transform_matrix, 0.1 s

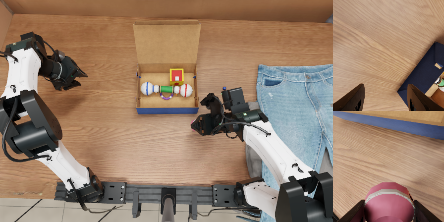R 229 -95 98, 14 59 -80, 28 -80 -54, 40. L 379 322 129, 19 -43 -88, 57 -68 45, 40. Camera -8 6 910, 33 1 -94, 3 -100 0
right matrix: 0.949 0.281 0.140 0.229 0.149 -0.796 0.587 -0.095 0.276 -0.537 -0.797 0.098; gripper: 0.040
left matrix: 0.799 0.572 0.186 0.379 0.590 -0.683 -0.432 0.322 -0.120 0.455 -0.883 0.129; gripper: 0.040

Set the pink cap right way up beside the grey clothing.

right matrix: 0.957 0.237 0.165 0.231 0.134 -0.870 0.474 -0.119 0.256 -0.431 -0.865 0.099; gripper: 0.035
left matrix: 0.827 0.540 0.158 0.393 0.561 -0.771 -0.300 0.362 -0.040 0.337 -0.941 0.109; gripper: 0.039
